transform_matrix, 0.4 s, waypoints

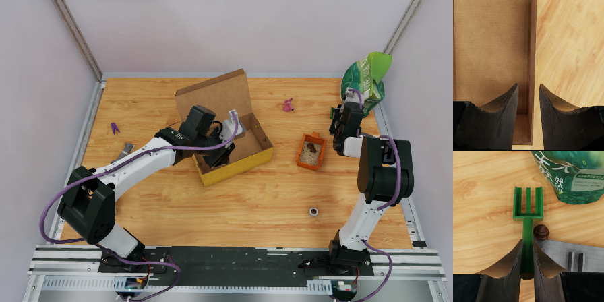R 490 -380 52, 86 -21 -46, -24 -97 0, 13. L 287 31 133, 27 -65 -71, -90 -42 5, 23. Camera -162 10 956, 50 2 -87, 1 -100 -1
right matrix: 0.449 -0.237 0.862 0.490 -0.107 -0.972 -0.211 -0.380 0.887 0.003 -0.462 0.052; gripper: 0.013
left matrix: 0.332 -0.905 0.267 0.287 -0.628 -0.423 -0.653 0.031 0.704 0.049 -0.709 0.133; gripper: 0.023

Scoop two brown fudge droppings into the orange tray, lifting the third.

right matrix: 0.457 -0.239 0.856 0.488 -0.108 -0.971 -0.214 -0.381 0.883 0.005 -0.470 0.048; gripper: 0.000
left matrix: 0.332 -0.905 0.266 0.287 -0.629 -0.423 -0.653 0.031 0.703 0.049 -0.709 0.133; gripper: 0.024
